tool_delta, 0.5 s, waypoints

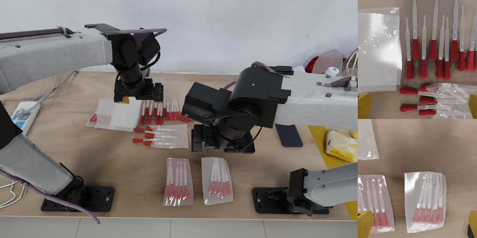R 99 433 196, -1 99 14, 100 1 -2, 93. L -131 443 370, 0 98 19, 100 0 -1, 93. Camera 562, -1 83 55, 100 2 0

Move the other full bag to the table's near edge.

R506527495499503499501 L501500500500500500501
